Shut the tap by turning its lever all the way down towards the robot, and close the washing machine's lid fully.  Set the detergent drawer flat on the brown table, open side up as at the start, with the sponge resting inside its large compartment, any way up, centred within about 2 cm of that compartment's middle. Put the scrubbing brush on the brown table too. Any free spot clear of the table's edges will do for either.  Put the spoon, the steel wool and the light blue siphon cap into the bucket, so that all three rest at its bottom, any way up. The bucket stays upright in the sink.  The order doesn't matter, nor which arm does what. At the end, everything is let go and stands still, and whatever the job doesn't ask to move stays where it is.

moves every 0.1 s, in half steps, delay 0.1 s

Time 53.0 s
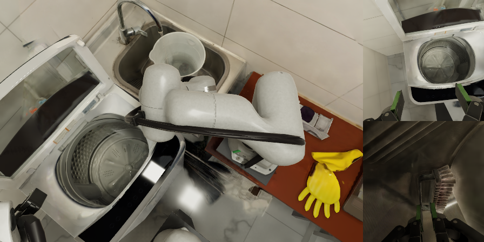C574 R521796382527587542443479580018e483652307 L409635237459587529562503579087e540593161

hold
hold
hold
R497506497496498501500
R495510494491494502500
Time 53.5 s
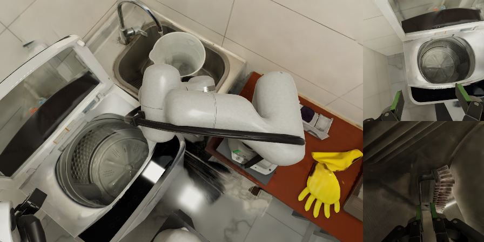C574 R521796382527587541443480580018e483651308 L409635237459587529562503579087e540593161

R500526497488494504500
R507536505488496504500
R507532505493498503500
R504526505496498501500
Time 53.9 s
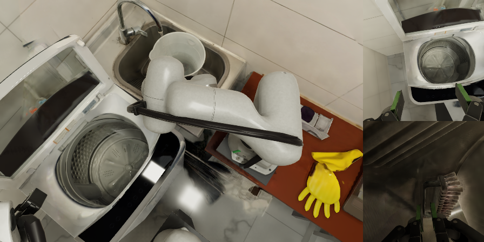C574 R522801382524590536441484579018e484653314 L409635237459587529562503579087e540593161

R501520502497498500500
R504522502496500501500
R507520505
R504514505
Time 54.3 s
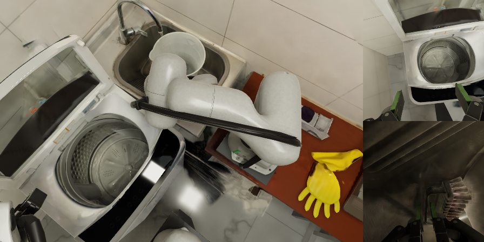C574 R523805382523591534441486580018e486656318 L409635237459587529562503579087e540593161

R501514502498498501500
R501516502
R504516505497498503500e509506524
R503512503e508500527
